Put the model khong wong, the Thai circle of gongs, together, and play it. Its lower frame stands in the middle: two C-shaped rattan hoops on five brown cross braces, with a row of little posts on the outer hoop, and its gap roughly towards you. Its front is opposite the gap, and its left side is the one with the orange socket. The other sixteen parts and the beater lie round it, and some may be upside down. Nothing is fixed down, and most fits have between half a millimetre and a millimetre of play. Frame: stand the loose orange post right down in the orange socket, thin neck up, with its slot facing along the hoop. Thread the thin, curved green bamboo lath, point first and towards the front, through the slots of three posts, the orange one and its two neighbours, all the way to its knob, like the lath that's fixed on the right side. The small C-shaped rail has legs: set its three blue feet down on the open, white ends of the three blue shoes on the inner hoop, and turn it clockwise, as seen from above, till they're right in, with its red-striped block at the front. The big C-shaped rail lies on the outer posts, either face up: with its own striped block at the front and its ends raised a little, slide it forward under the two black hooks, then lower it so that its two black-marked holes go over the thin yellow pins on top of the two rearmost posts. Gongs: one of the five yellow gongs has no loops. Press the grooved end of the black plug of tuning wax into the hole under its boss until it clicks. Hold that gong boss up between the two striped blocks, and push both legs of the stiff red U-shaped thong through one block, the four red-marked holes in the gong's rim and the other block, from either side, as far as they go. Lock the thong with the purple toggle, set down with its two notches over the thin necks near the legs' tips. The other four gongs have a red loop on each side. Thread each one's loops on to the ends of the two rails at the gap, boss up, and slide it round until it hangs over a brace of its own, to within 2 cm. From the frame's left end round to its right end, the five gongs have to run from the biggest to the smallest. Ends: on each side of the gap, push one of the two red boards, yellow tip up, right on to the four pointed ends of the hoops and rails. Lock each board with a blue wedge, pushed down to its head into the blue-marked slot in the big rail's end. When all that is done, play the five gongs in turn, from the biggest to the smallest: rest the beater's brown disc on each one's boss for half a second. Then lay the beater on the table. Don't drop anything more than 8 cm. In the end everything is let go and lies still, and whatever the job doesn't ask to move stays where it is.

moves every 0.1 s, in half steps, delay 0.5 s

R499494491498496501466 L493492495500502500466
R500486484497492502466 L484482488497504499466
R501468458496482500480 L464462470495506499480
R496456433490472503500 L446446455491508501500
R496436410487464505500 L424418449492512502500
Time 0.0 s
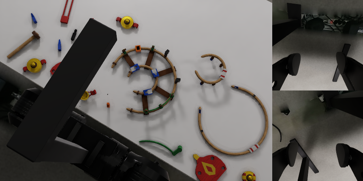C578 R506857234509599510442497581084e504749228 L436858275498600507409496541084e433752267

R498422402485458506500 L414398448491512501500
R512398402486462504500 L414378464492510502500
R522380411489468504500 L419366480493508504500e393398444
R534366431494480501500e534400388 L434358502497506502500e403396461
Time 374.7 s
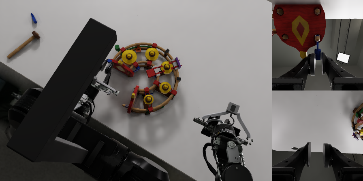C578 R567752281525582552410501543026e562695203 L477773334549500587413499549013e411746265

L501516502
L500510500
L500506500
hold
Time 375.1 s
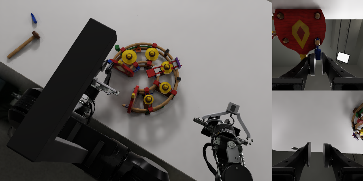C578 R567752281525582552410501543026e562695203 L477775335549499587413499549013e413747264

hold
L500504500
L500508500
L500508500
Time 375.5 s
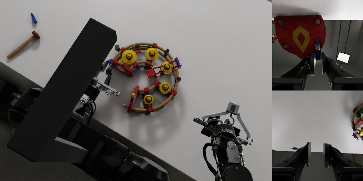C578 R567752281525582552410501543026e562695203 L477777335549499587413499549013e415748265

L500508500
L500508500
L500510500
L500508500
L500508500
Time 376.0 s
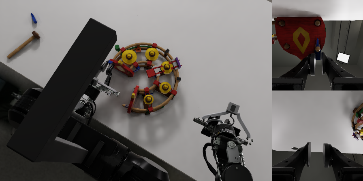C578 R567752281525582552410501543026e562695203 L477778335549499587413499549013e415748265

L500508500
L500508500
L500508500
L500508500
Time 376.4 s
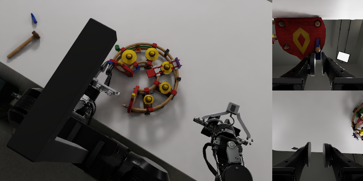C578 R567752281525582552410501543026e562695203 L477778335549497587413499549013e415748265

L500508500
L499508498
L499506498
L499506498
L497506499
L499506498
L499506498
L499506498
L499506498
L499506498
R494498501505496497500 L499502498
R489496504508490493500 L500500500500500500490
R473496509515478489500 L500502500500500500514
R462494515523468484500 L499502498500500500511
R447500517530458480500 L494492490501500502507
R437504518534452475500 L492468482508502498500
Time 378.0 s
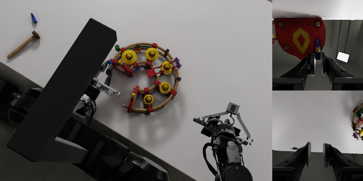C578 R567752281525581553409500543026e561694202 L477778335549498587413499549013e416748265

R430510515537450476500 L481450479508506502509
R431510517537450476500 L470440480508508509509
R435512519537452476500 L452440505511520526505
R436506526540452477500 L439450526510530541500
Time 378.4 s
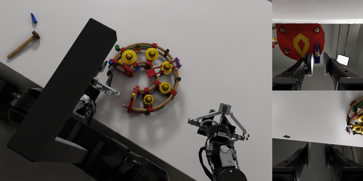C578 R561748287522565573403507523026e561693201 L476781334548503588412500548023e414747264

R436502528541452476500 L425454546512536549500
R438502529541452476500 L424458549511540551500
R439498531543450475500 L425466546511542554500
R441496534545450474500 L426468548512542553500
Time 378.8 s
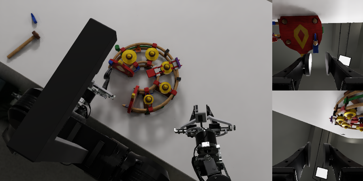C578 R548748292501538592404526490026e558697199 L472775331553509585416493553032e404741265

R441494537545450474500 L428474547510542552500
R442492539545452474500 L429480549508540553500
R442490539545450474500 L429482549508542553500
R442490539548450475500 L431482549508542553500
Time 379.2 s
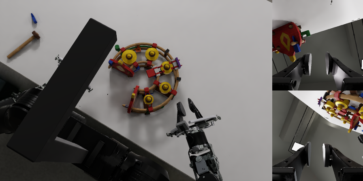C578 R534749296470513594419549467026e555709202 L456772340564530570438466571032e387726278

R449488539544456477500 L431486549505542553500
R452490537538460478500 L435488547504542551500
R462490529531466482500 L436490549504542551500
R468490525524474486500 L440492549505540548500
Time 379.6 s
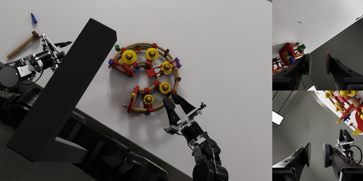C578 R522749301438496578445573460026e554721211 L440771348564555554475448582032e380707294

R480492517517482490500 L443494554506538545500
R485494511512488493500 L446496555505538544500
R494496506505494497500 L451502554504536542500
R497498502 L453504555501536541500
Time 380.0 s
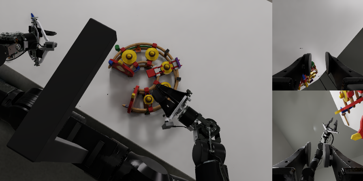C578 R512749306417489555468589469026e553727224 L423773356548579538520448583032e380696303

L455510554501536541500
L455516554501534541500
L463526544500532535500
L471532538499528531500
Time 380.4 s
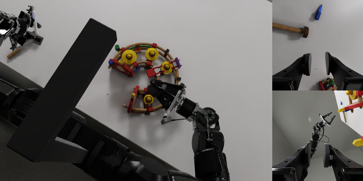C578 R509748309413489547475593474026e553729230 L406775365522593529559464572032e383700307

L484540523497520523500
L495544515495516515500
L506536506495510507500e529510525
L510526501497506502500e518498519
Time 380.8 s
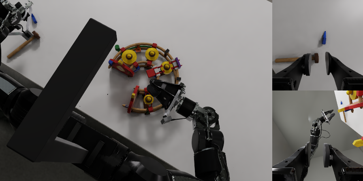C578 R509748308412489547475593474026e553729231 L391779375495596528582488556032e389707313

L509510499496506500500
L508502498
L511502496495504496500
L510502494495504496500
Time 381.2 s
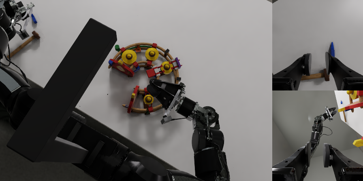C578 R509748309412489547475593474026e553729231 L386786379483594529588500548032e395712318

L509502492495502496500
L506502494
L502500496
hold
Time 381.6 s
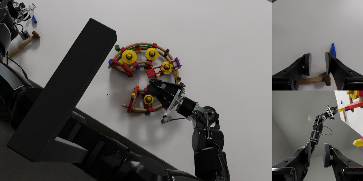C578 R509748309412489547475593474026e553729231 L386787380483594530588501547032e397712320

hold
hold
hold
L512506505
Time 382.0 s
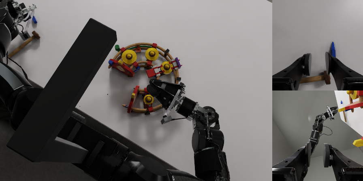C578 R509748308412489547475593474026e553729231 L387788379484594529588501547032e397712320

L523510507
L548526514
L562538519
L550544515500502500500
L532544507e550522522
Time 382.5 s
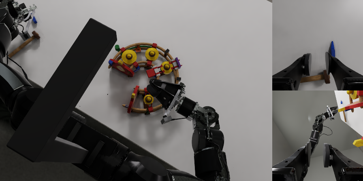C578 R509748308412489547475593474026e553729231 L388788379484595529589501546032e398713320

L510534501e537514516
L500520504
L503508505
L505504501
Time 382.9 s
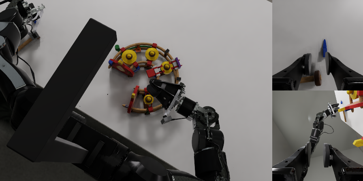C578 R509748308412489547475593474026e553729231 L396794382485595528589500546032e404716323

L501500502500502500468
L499500503500500500468
L499500503500500500483
L501500502500500500490
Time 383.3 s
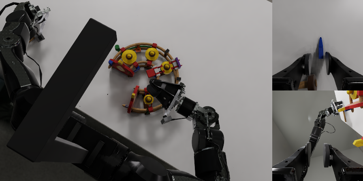C578 R509748308412489547475593474026e553729231 L397799382485595528589501546032e410719325

L502500499500500500490
L500500500500500500490
hold
hold
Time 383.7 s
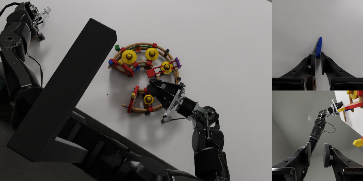C578 R509748308412489547475593474026e553729231 L397799382485595528589501546011e410719325

hold
hold
R495498503 L500488500
R490496506 L500476500
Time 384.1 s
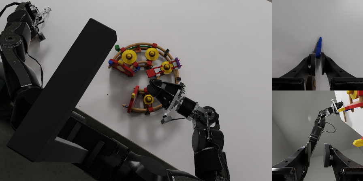C578 R509748308412489547475593474026e553729231 L397799382485595528589501546011e410719325

R488496507 L498450501501500497490
R487496505 L495428499
R490498503 L503406494497500490490
R494500501 L515394486493502481490
L529394478488504468490
L539402468484506461490
L548418463481504456490
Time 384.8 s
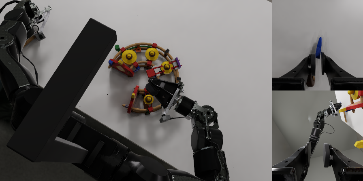C578 R508748310412489547475593474026e552729232 L399792381485595527589501545011e403713324

L556430461477504453490
L556444458475502452490
L560452456475500450490
L560460451473498451490
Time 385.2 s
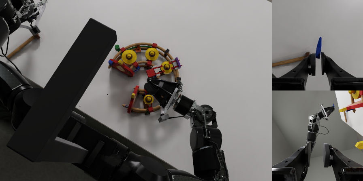C578 R507748310412489547475593474026e552730232 L406774375507599516589487543011e394703321

L559466450472498452490
L562472448471498450490
L564474447468496449490
L563480445467494452490
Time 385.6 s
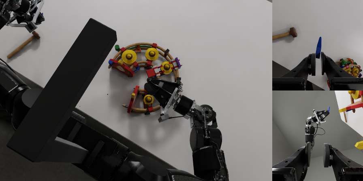C578 R507748310412489547475593474026e552730232 L420762366542591497581464545011e390698318

L564482444469494451490
L565486441468492449490
L566488438466490450490
L566492438465488451490
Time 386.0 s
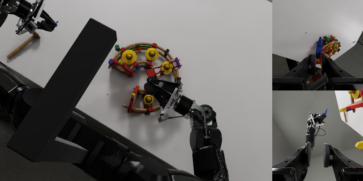C578 R507748310412489547475593474026e552730232 L433754355572566481563447557011e389699317

L568492437467486452490
L568494437467484452490
L568492437465484451490
L568494437466480453490
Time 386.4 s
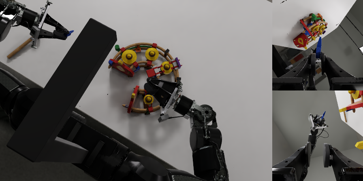C578 R507748310412489547475593474026e552730232 L447749346592531477537441572011e389703315

L569494436467478452490
L569494436467476452490
L570494438466472453490
L570494438467470455490
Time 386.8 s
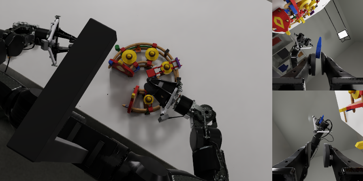C578 R507748310412489547475593474026e552730232 L460745335599493486508450586011e390711311

L570494438468470456490
L564496447472470461490
L556496453475472466490
L546496464479476473490
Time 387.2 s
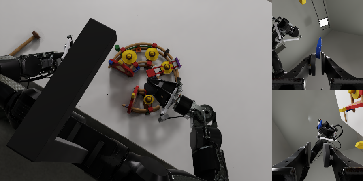C578 R507748310412489547475593474026e552730232 L474743325591460509477470593011e394724304

L536496470484480477490e554546429
L524498481488486484490e537530444
L514502487492490491490
L506502494495496496490
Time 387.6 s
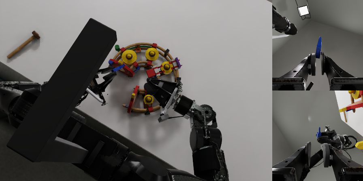C578 R507748310412489547475593474026e552730232 L486742315574442535454494588011e404739292

hold
hold
hold
hold
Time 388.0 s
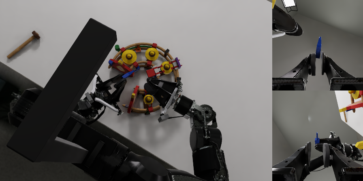C578 R507748310412489547475593474026e552730232 L491741311562437547445507583011e411746283

hold
hold
R498500504501496502500
R492500507501492502500
R482500517505486504500
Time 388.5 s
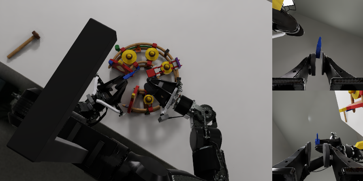C578 R507748310412489547475593474026e552730232 L491741311562437547445508583011e412747282

R475500524506480506500
R463496528506484506500
R458492527505490504500
R460492519
R464494514
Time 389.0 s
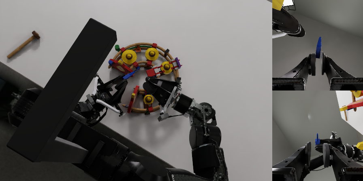C578 R505748311410487541475593474026e551731236 L491741311562437547444508583011e412747282

R475496508
R480496502
R491500501
hold
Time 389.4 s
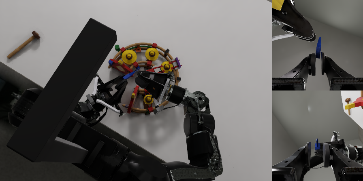C578 R498747316407484534474593474026e548733243 L491741311562437547444508583011e412747282

R499500498500500500474
R499500498500500500474
R499502498500500500488
R501502497
